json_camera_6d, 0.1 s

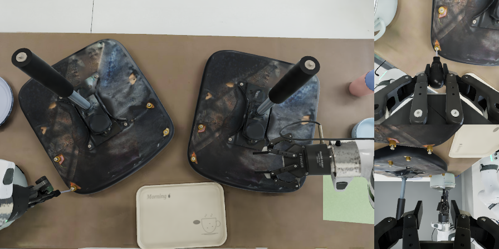R 187 101 631, -91 12 39, 6 99 -16, 45. L -368 183 617, 1 17 98, 77 -62 10, 26. Camera 874, 1 -15 -99
{"right": {"position": [0.187, 0.101, 0.631], "rotation": [0.404, 0.121, 0.907, 0.058, 0.986, -0.158], "gripper": 0.045}, "left": {"position": [-0.368, 0.183, 0.617], "rotation": [-0.633, -0.762, 0.137, 0.774, -0.625, 0.105], "gripper": 0.026}}

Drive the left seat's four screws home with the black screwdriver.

{"right": {"position": [0.187, 0.101, 0.631], "rotation": [0.405, 0.122, 0.906, 0.058, 0.986, -0.158], "gripper": 0.045}, "left": {"position": [-0.368, 0.180, 0.612], "rotation": [-0.949, -0.312, 0.048, 0.316, -0.935, 0.160], "gripper": 0.000}}
